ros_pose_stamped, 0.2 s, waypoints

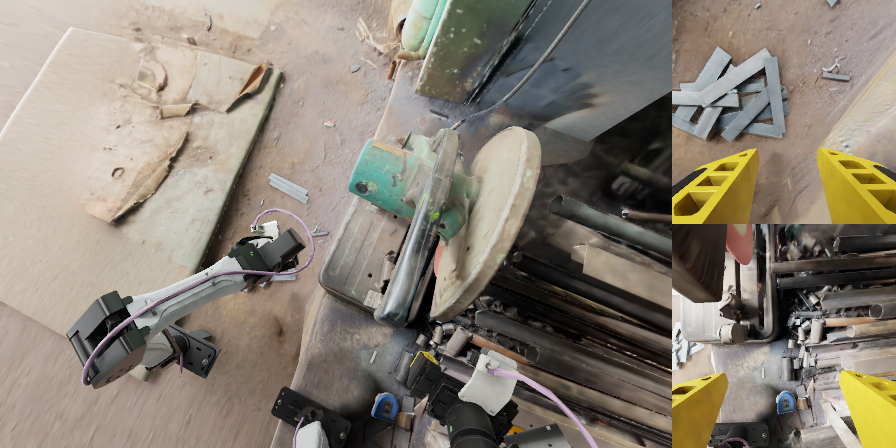R 269 -367 445, 47 -1 -88, -2 -100 0, 94. L 331 56 163, 22 7 -97, 64 -76 9, 48. Camera 302 -130 981, 22 10 -97, 42 -91 0
right_pose: {position: {x: 0.2690, y: -0.3666, z: 0.4453}, orientation: {x: 0.970, y: -0.007, z: 0.244, w: 0.003}}
right_gripper: {position: 0.0944}
left_pose: {position: {x: 0.3314, y: 0.0561, z: 0.1635}, orientation: {x: 0.931, y: 0.345, z: 0.117, w: 0.007}}
left_gripper: {position: 0.0480}

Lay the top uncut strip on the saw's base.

left_pose: {position: {x: 0.3391, y: 0.0386, z: 0.0932}, orientation: {x: 0.919, y: 0.379, z: 0.109, w: 0.004}}
left_gripper: {position: 0.0431}
